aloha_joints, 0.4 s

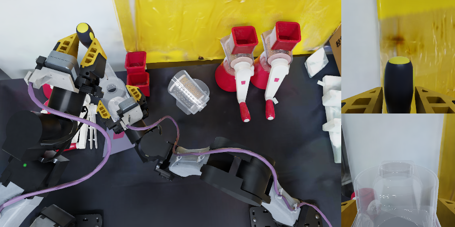R joints 64 128 64 74 33 -5, 326 147 187, 86 49 15, 50 -86 -2, 73. L joints -32 57 58 15 -12 4, 315 153 476, 91 -32 26, -33 -94 -2, 27. Camera 9 15 969, 32 -1 -95, -4 -100 0
[-0.558, 1.002, 1.008, 0.264, -0.209, 0.077, 0.29, 1.112, 2.228, 1.126, 1.289, 0.582, -0.088, 0.78]

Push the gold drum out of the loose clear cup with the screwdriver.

[-0.460, 0.977, 1.208, -0.078, -0.157, 0.049, 0.00, 1.109, 2.059, 1.132, 1.016, 0.583, -0.055, 0.35]
